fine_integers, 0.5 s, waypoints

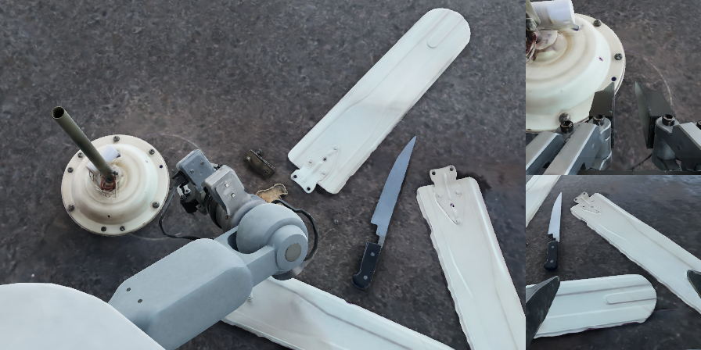R 289 -200 208, 79 15 -60, 16 -99 -3, 101. L 350 347 110, 14 78 -61, 98 -18 0, 17. Camera 111 -15 1172, 28 21 -94, 60 -80 0
28937,-20038,20753,-27193,-2033,-13524,10140,35018,34714,11028,-18418,-15392,-9043,1720

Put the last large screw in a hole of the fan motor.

28937,-20038,20753,-27193,-2033,-13524,10140,34665,34601,11354,-18380,-15507,-8972,1658
